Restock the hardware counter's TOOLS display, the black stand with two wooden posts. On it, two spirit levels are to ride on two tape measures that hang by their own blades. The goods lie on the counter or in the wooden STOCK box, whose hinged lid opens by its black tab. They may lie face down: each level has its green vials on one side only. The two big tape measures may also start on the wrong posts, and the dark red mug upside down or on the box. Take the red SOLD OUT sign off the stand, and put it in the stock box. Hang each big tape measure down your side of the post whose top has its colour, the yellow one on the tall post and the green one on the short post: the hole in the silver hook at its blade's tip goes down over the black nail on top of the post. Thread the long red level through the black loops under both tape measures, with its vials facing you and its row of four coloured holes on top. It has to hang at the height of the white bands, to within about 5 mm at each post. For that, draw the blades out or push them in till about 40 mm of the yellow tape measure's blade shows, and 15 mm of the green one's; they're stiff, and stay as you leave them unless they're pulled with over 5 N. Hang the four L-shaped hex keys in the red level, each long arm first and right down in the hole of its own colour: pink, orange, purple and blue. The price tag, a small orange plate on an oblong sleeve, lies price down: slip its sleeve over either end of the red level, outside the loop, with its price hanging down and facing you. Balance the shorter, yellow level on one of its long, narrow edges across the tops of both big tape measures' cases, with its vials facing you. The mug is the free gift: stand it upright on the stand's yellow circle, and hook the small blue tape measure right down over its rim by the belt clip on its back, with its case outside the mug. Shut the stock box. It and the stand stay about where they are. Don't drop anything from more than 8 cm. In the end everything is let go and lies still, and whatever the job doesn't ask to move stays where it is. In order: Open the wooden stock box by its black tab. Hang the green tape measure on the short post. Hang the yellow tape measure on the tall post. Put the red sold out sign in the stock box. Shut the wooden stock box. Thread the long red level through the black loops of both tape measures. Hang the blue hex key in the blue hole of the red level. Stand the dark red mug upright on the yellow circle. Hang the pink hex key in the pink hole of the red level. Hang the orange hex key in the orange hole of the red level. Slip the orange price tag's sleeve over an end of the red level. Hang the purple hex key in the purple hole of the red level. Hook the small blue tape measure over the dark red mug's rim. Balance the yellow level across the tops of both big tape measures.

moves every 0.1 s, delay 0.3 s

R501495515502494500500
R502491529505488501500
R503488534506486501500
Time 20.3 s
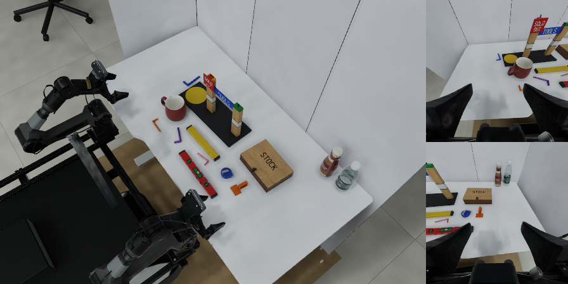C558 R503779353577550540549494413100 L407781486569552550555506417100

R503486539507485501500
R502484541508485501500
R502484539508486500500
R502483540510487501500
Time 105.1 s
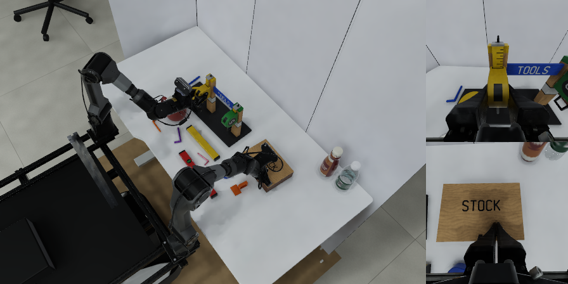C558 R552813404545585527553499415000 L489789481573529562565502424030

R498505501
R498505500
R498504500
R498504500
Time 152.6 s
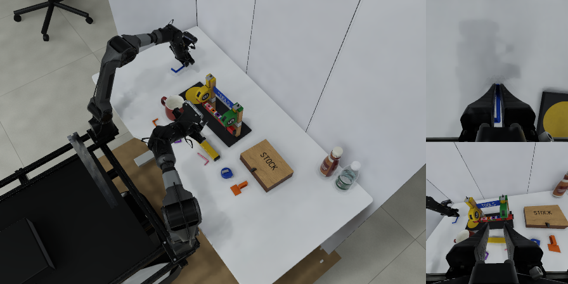C558 R494761431557549566565523427029 L467816548520597516572496431007

L494475474486481489494
L495475474486481489494
L495474475486481488494
L495474475486481488494
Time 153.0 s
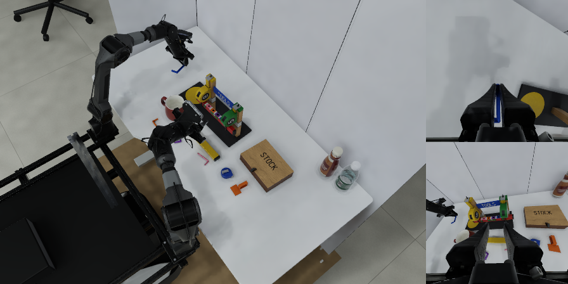C558 R494761431557549566565523427029 L467809540529595508583479448007

L495474475486481488494
L496474475486482488494
L497474475486482488494
L497474476487482488494
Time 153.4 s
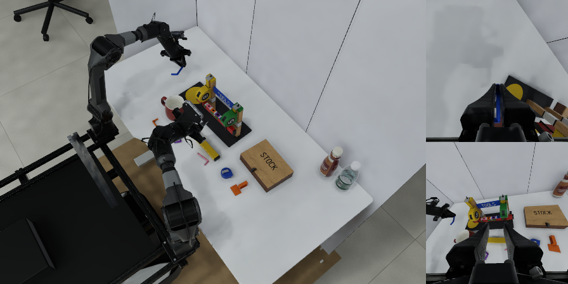C558 R494761431557549566565523427029 L465802531540592501588462471007

L497474476487481488494
L498474477487481488494
L498474478487481488494
L498474478487481487494
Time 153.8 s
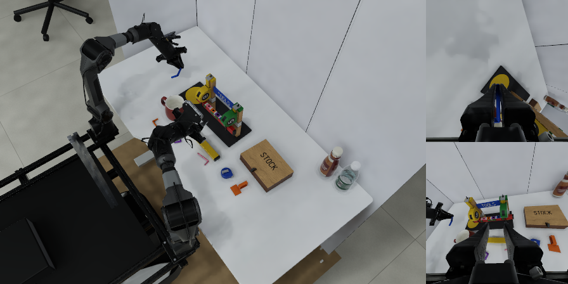C558 R494761431557549566565523427029 L464795522550586496586449496007

L498474478487481487494
L498473478487481487494
L498473479487481488494
L498474478487481488494
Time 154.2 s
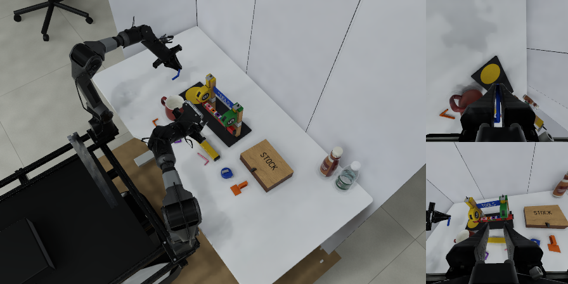C558 R494761431557549566565523427029 L464788514561579495578441522007

L498475476487482488494
L499475474487483488494
L503477471486486489494
L506480468485488491494
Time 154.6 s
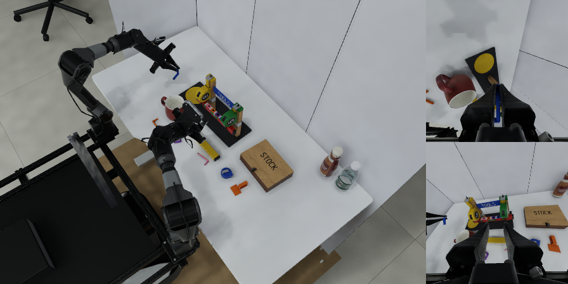C558 R494761431557549566565523427029 L462780506572570500561438549007

L512485463484493494494
L515489460484496496494
L512492469488499498494
L513495470489502500494
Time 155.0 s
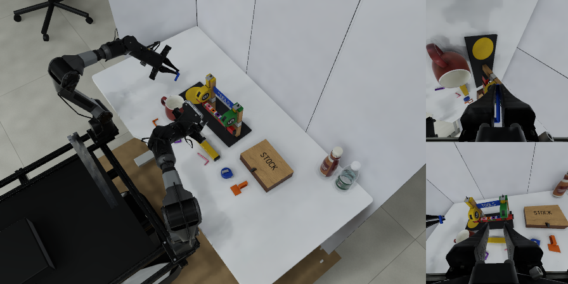C558 R494761431557549566565523427029 L464776497577564499549442565007

L516497467489504500494
L519498464488506501494
L522499463487506501494
L524499462486507501494
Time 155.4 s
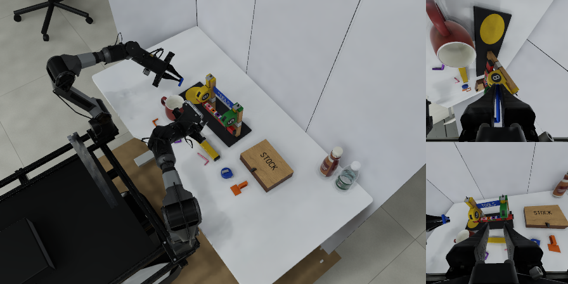C558 R494761431557549566565523427029 L469775484576563487551454572007

L524498461486507501494
L517496473490505500494
L517496473490505501494
L520497468489506501494
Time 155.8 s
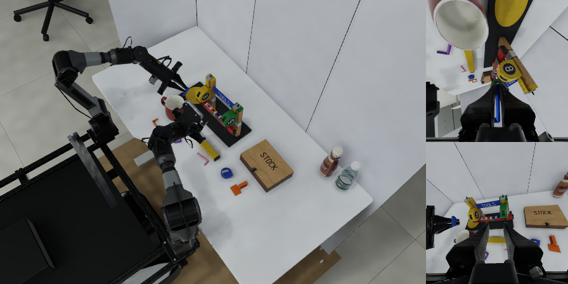C558 R494761431557549566565523427029 L476777472573563472558466574007

L523498461487508501494
L516497471490506501494
L516497471489506501494
L518497466488507501494
